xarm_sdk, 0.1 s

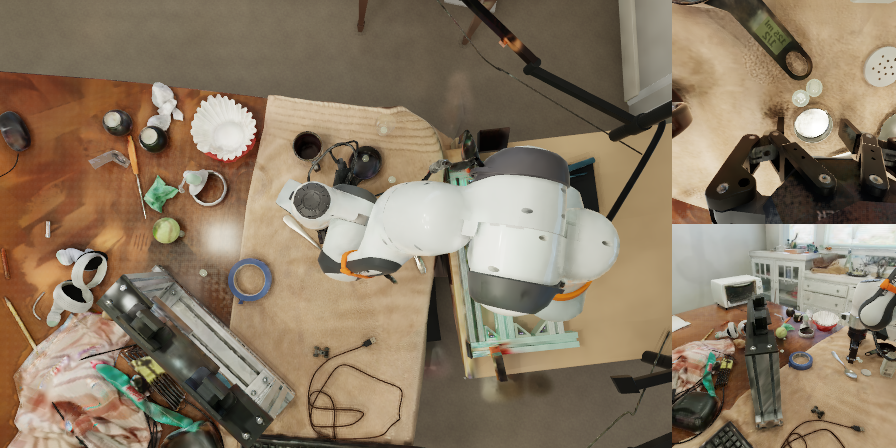R 439 -133 12, 0 0 -100, -17 99 0, 66. Camera 401 -13 1252, 0 -8 -100, -100 9 -1
arm.set_servo_cartesian([439.1, -133.1, 12.4, 179.9, -0.3, -170.5])
arm.set_gripper_position(636)

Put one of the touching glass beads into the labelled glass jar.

arm.set_servo_cartesian([438.0, -132.5, 13.5, 179.9, -0.3, -170.4])
arm.set_gripper_position(600)
